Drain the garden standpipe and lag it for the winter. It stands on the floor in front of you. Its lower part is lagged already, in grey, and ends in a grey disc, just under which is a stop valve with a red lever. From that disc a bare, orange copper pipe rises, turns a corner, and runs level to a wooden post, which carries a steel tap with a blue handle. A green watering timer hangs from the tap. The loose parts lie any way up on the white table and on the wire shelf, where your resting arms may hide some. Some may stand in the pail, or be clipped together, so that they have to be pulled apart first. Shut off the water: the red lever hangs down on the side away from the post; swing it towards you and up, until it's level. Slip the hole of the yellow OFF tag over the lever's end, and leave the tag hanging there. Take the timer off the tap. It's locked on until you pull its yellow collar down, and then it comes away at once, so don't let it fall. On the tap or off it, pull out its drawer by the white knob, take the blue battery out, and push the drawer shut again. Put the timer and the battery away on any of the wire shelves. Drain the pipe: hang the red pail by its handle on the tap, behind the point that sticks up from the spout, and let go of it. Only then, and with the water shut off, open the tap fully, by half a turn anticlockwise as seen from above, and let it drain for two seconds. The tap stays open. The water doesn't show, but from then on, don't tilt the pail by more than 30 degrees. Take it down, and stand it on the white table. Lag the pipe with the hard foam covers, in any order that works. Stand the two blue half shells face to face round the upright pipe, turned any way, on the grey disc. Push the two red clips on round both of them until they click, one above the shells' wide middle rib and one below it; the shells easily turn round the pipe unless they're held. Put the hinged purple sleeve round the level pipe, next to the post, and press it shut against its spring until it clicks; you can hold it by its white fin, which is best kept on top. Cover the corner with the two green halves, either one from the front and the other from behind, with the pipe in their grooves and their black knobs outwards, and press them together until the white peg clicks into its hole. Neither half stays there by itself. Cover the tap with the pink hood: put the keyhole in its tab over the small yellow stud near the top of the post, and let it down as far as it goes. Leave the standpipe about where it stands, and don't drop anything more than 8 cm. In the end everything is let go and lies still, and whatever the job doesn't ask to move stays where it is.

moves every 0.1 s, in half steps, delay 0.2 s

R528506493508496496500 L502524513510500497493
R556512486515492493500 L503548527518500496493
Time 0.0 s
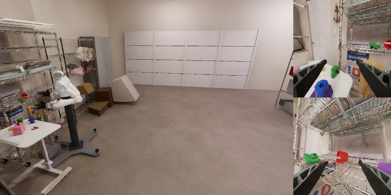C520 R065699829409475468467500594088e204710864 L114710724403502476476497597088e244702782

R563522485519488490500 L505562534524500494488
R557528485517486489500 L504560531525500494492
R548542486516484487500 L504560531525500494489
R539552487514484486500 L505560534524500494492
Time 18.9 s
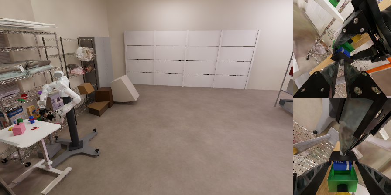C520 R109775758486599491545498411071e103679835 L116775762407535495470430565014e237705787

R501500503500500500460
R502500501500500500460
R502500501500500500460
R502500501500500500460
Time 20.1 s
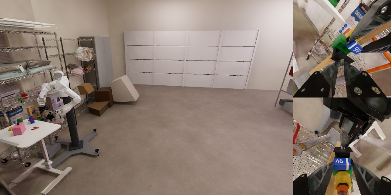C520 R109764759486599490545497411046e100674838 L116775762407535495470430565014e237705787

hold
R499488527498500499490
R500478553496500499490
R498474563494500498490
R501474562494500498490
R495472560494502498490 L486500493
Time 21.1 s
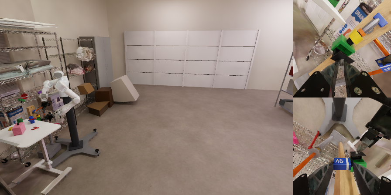C520 R107755779488598485542491410046e095668861 L112775760407535495470430565014e235707786

R486464555496504501490 L462498482
R485462554 L478498490
R483462553498504499490 L491496497
R481460553498506499490 L494496498501500503521
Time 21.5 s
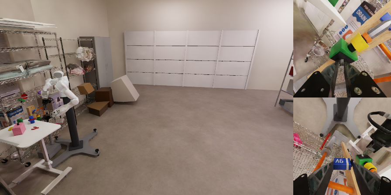C520 R103747792487598483539489409046e096662877 L105775757407536495469430565014e230711784

R481458553497506501490 L494496498501500503521
R482462549 L497496497500500500516
R482462549499504502490
R480458550499506502490
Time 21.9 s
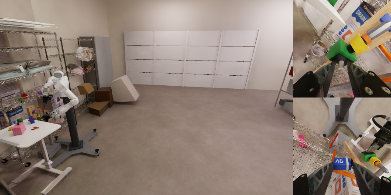C520 R100740802487598482535488407046e100657889 L105774757407535495470430565032e229711784

R479456552499506502490
R486472533
R488472534499504502490 L507498498
R484462545499506502490 L513494498
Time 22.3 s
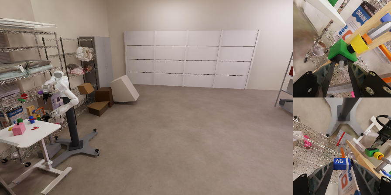C520 R095732813485597483532488406046e108653902 L105774756407535495470430565034e230711784

R477456551499508502490 L516494502
R486472533 L512496502
R485470535499504502490 L519494501497500501500
R483462547501506503490 L530488500497502503500
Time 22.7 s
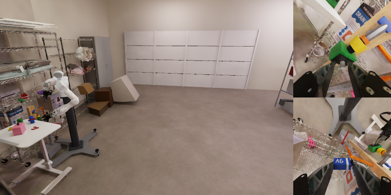C520 R092725822483597484527489405046e115651911 L107773756407535495470430565034e232709784

R477456551501508504490 L536488500495502502500
R488472532 L524492498
R487472536499504504490 L511494498492506504500
R485462548499506504490 L505490493485510507500
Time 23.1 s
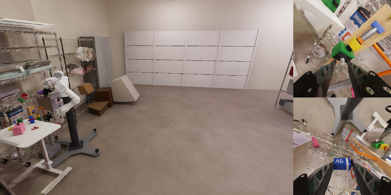C520 R088718831481597485524489403046e123650917 L113771756406534495472431567034e236707784

R480456554499508504490 L506494489483510506500
R488472534 L504498495490506505500
R487472536501506504490 L505498493487508506500
R484464550501508504490 L505494491481512510500
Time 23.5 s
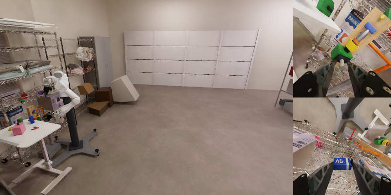C520 R086711840479597485520489403046e132651923 L114769754404528497479437575034e238707780

R485468541501506504490 L505496491482510508500
R486472544500508506490 L503496491482512508532
R485468554502510507490 L502490490476516513533
R486466561501510509490 L503490486474516514520
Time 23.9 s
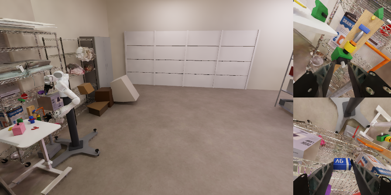C520 R083705849475596487515491402046e139653926 L114767753402521502491446584046e238708776

R486468561501510509490 L502490490474516512500
R487476564503512510490 L498490493474516514500
R486480563503512510490 L496490494474516514500
R484486567503512510490e552488508 L495492496476518514500
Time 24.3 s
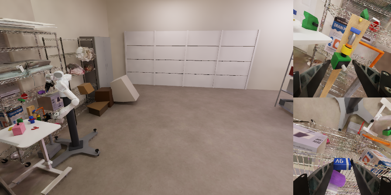C520 R080699863468594491508493401046e149654929 L114763751401511511507464593066e237709769

R480490567505512510490e552478508 L493490495476518514500
R479498569505514508490 L492492497474516514500
R476500566505514508490 L491490501476516514500
R470504564505514510490 L489492500476518514500
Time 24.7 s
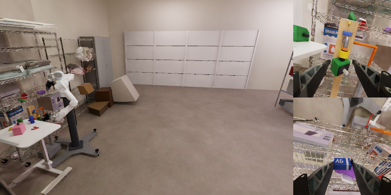C520 R077696874462592496501496400046e158654930 L113761750402503521520481596066e235711763

R465506562502514511490e527480501 L489492502476518514500
R464510559501514509490e521476501 L493498502486510508500
R462510558503512510490 L499502502
R477506534500508506490 L502504505
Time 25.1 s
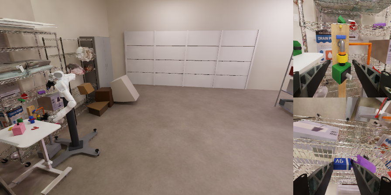C520 R069697889454589504490499401046e164652931 L111758749405497532532502595066e231712757

R482512527499506504490 L501504504
R477514528500504506490 L501502504
R481516529499506504490 L501502503
R487510519e504486499
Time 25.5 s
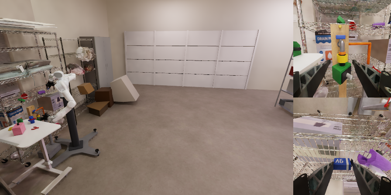C520 R064700896449586506486499401046e166651931 L111758750406498533533502595066e230713757

R492514510e503484499
R498518506
R499518502
R499516502499500502490
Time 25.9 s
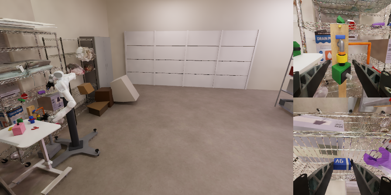C520 R062702898449586506485498401046e166650931 L111758750406498533533502594066e230713757

R499516502
R501516503
R502516501
R502510501
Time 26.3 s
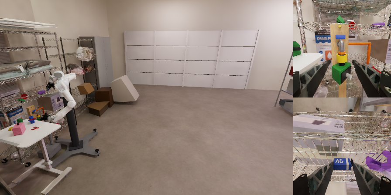C520 R062705898448585506485498401046e166650931 L111758750406498533533501595066e230713757

R502504501
hold
hold
hold
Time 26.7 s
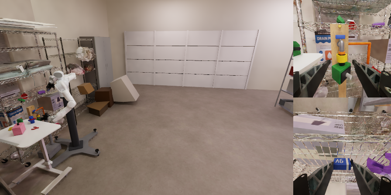C520 R062706898448585506485498401046e167650931 L111758750406498533533501595066e230713757

R500502500500500500521 L474502507498494499500
R500502500500500500521 L448504515498488499500
R500500500500500500517 L444496520501490503500
L455494513501494503500
R507488498 L462498510
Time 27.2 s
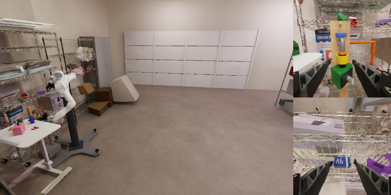C520 R062707898448585506484498401065e167650931 L104759752404498527527502596066e227715760

R515476499 L467498509
R525454496 L481498506
R529444496 L493498502
R523450496e522480497
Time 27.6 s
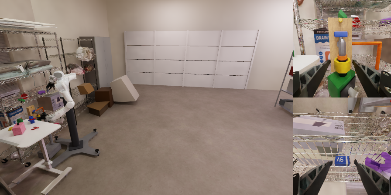C520 R065702898449586506484497401065e169649931 L098759754404498526526502596066e223716761

R511476498e511480498 L498500499500498500460
R503494499 L498498499500498500460
L497498501500500500460
L500498500499500502461
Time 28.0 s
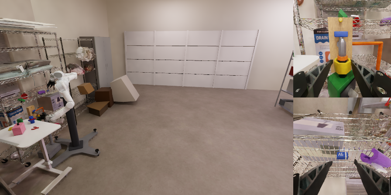C520 R069696898448585506484498401065e173647930 L098759754403498526526502597040e222716762

L500498500499500502461
L498500499500500500461
hold
hold
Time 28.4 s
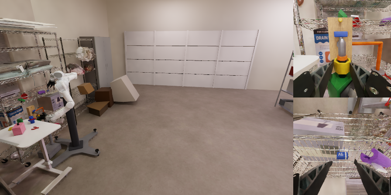C520 R068696898448585506484498401065e173647930 L098759754403498526526502597040e222717762

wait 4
L500516500
L500532500
L500536500
L500522500
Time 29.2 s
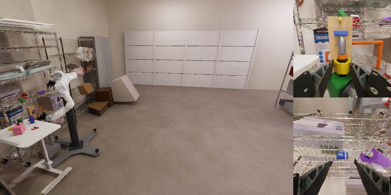C520 R068696897448585506485497401065e173647930 L098761754403497526526503597040e221717761

L500516500
L501516503
L501518503
Re500486500 L501516503
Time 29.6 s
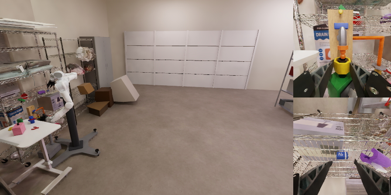C520 R068696897448585506485497401065e173647930 L097766754403498526526502597040e218718761

Re500484500 L502514501
L501514503
L501514503
L501508503
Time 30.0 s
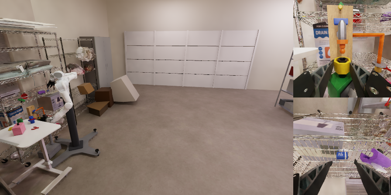C520 R068696897448585506485497401065e173646930 L097769754403498526526502597040e216718761

hold
hold
hold
hold
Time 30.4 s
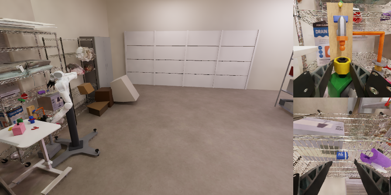C520 R068696897448585506485498401065e173646930 L097770754403498526526502597040e216718761

hold
L528498489496494494490
L555496478493486489490
L568476465490482488490
L565454462487480489490
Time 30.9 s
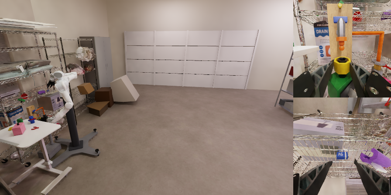C520 R068696897448585506485498401065e173645930 L103770752402503521521503598040e222716763

L555422460485482495490
L543400463486484497490
L521386465489488500490
L505382470491492501490
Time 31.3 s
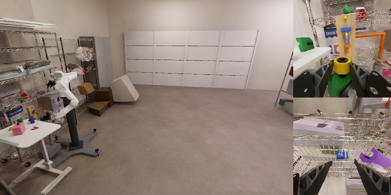C520 R068696897448585506485498401065e173645930 L115757744401511507509511599040e238708768

L478384473492494504490
L458388474493496508490
L438396477498496512490
L427402480502494511490
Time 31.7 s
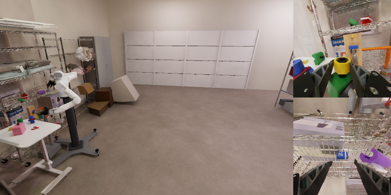C520 R068696897448585506485498401065e173645930 L111735739400509502504516599040e243705770

L420410486504496512490
L415412488506496513490
L414416486505496510490
L415414488504498508490
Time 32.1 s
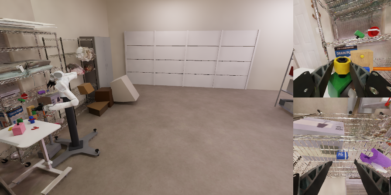C520 R068696897448585506485498401065e173645930 L095718735400502499499513599040e233711766

L418414485
L419410483503500503490
L420410479501498503490
L420416479502498501490
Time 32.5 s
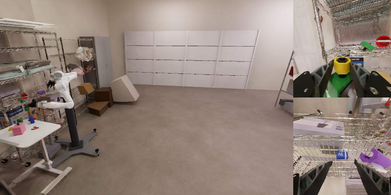C520 R068696897448585506485498401065e173645930 L078701732400500498498510599040e215718761

L421432482502498501490
L425442483502496501490
L429460489504496501490
L433468492
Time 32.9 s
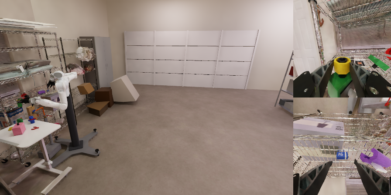C520 R068696897448585506485498401065e173645930 L062687728400500496496509600040e196719754

L433484492504498499490
L433490492504498499490
L431498496504498499490
L429500495504496499490
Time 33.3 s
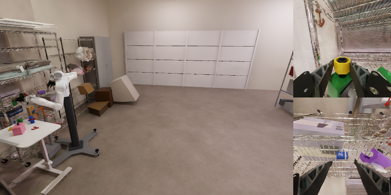C520 R068696897448585506485498401065e173645930 L048682727400499495494506600040e181717752

L429504497504498499490
L432506499504500501490
L459506496
L467512498502500501490
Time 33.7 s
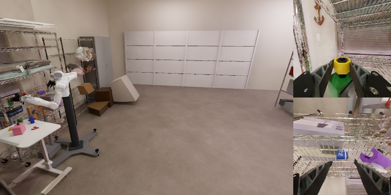C520 R068696897448585506485498401065e173645930 L033682727400498493493503600040e170713752

L465514498501500504490
L464516500
L475512497502500501490
L488512498
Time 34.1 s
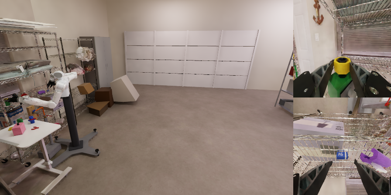C520 R068696897448585506485498401065e173645930 L026684726400496494493502600040e165711752

L496518499
L498518499
L498516499
L498516499
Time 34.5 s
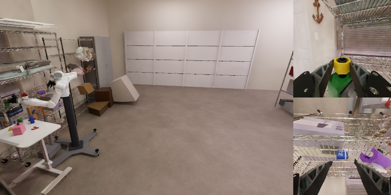C520 R068696897448585506485498401065e173645930 L025687726400496494494502600040e163710752

L498516499
L500516500
L500510500
L500506500
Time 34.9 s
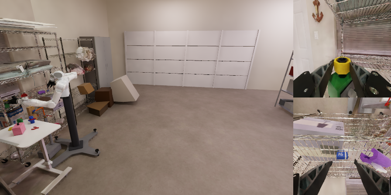C520 R068696897448585506485498401065e173645930 L024690726400496494493502600040e163710752

hold
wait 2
L500502500500500500521
L500502500500500500521
L500502500500500500518
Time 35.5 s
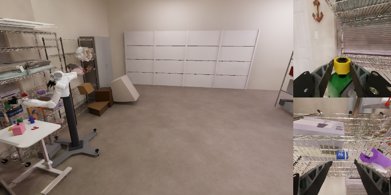C520 R068696897448585506485498401065e173645930 L024690726400495494493502600041e164710752

hold
hold
hold
hold
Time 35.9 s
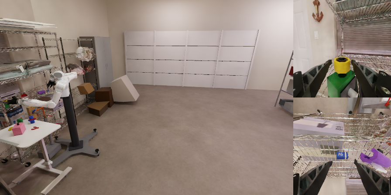C520 R068696897448585506485498401065e173645930 L024690726400495494493502600060e164711752

L513502500
L525502501
L546498502
L563496504
L553482524494508498500
L539466544491518497500
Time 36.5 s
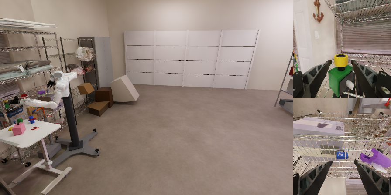C520 R068696897448585506485498401065e173645930 L033691728400496494494501600060e170713753

L521454554489524496500
L509460557488526493500
L500460559486528491500
L495466560485530488500
